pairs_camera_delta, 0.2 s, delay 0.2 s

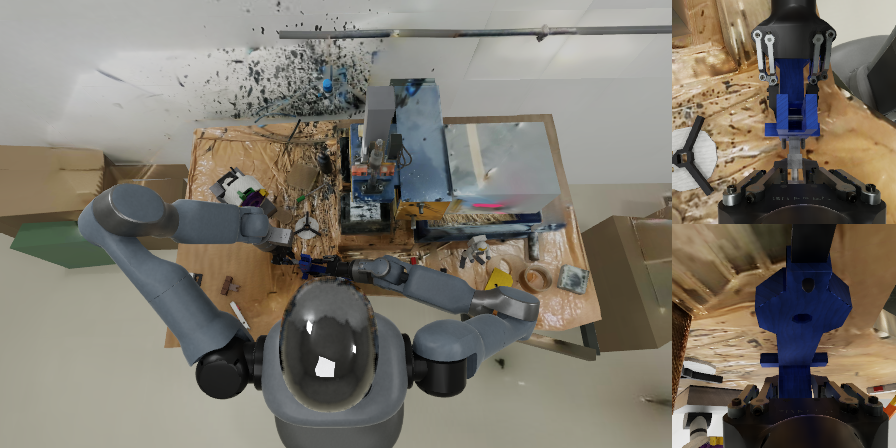R -92 147 1288, -84 0 54, -22 91 -35, 34. L -143 124 1260, 28 41 87, -21 91 -36, 16. Camera 1283, -1 -36 -93

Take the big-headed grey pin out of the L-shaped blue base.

R: position x=+0 y=+0 z=+0 rotation rx=+0.0 ry=+0.1 rz=+0.1 grip=-16 | L: position x=-9 y=-2 z=+1 rotation rx=+0.0 ry=-0.3 rz=+0.0 grip=-16
